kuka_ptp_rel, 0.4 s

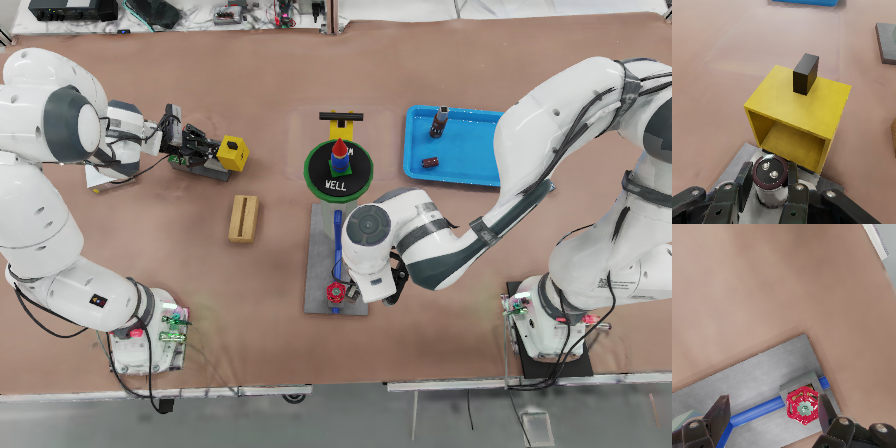R joints -5 32 93 -134 -40 124 -128, 37 -39 173, 0 0 -100, -89 45 0, 72. L joints -26 20 25 -138 -86 122 152, 468 372 60, 13 -76 -64, -99 -16 0, 29. Camera -194 11 1120, 37 1 -93, -3 -100 -2

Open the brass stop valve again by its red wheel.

R: PTP_REL {A1 -0.22, A2 -0.02, A3 0.11, A4 -0.20, A5 0.30, A6 0.16, A7 -0.21}
R: GRIP(72.5)
L: GRIP(4.2)
